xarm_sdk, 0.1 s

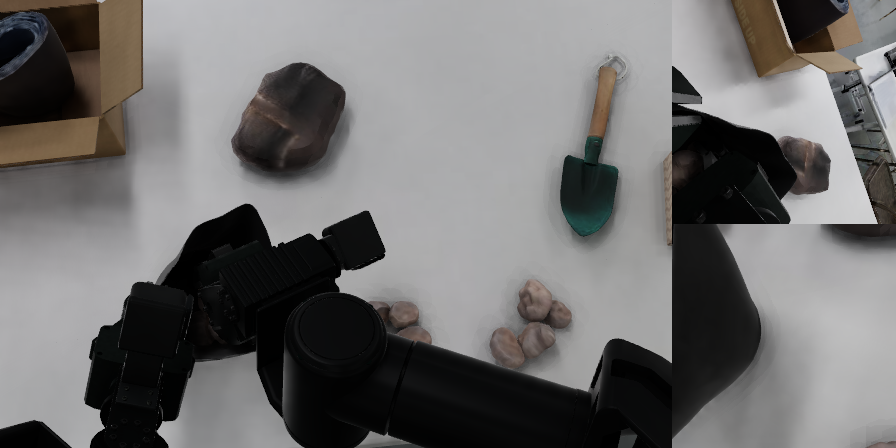R 456 147 75, 16 35 -92, -88 -37 -30, 40. L 435 198 153, 76 1 -65, -19 -95 -23, 9. Camera 217 37 1031, 31 -1 -95, -4 -100 0
right.set_servo_cartesian([455.7, 147.5, 74.5, -162.2, 14.4, -62.9])
right.set_gripper_position(317)
left.set_servo_cartesian([435.1, 197.9, 152.9, -160.2, -46.6, -25.8])
left.set_gripper_position(72)

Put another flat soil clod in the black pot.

right.set_servo_cartesian([456.6, 149.5, 74.6, -162.0, 14.8, -62.9])
right.set_gripper_position(439)
left.set_servo_cartesian([435.1, 197.9, 152.9, -160.1, -46.6, -25.8])
left.set_gripper_position(0)
